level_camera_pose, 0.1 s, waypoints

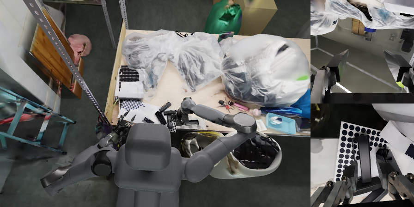R 167 1270 496, -26 97 2, -96 -25 -10, 34. L -150 1174 521, 57 0 82, -82 12 57, 62. Camera 1342, 2 89 46, 100 -2 0
R542818374474597502404475490034 L463794380557500582418512557062

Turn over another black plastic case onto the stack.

R541821374475597502404475490034 L462794380557500582418512557063
